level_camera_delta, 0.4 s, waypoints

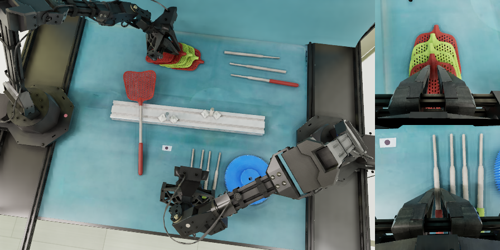R 19 883 80, 10 82 57, 99 -1 -15, 8. L -25 865 530, 68 71 -19, -25 -2 -97, 8. Camera 897, 1 96 29, 100 -1 0

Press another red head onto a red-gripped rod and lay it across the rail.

R498436482500482499492 L498424486501500499492
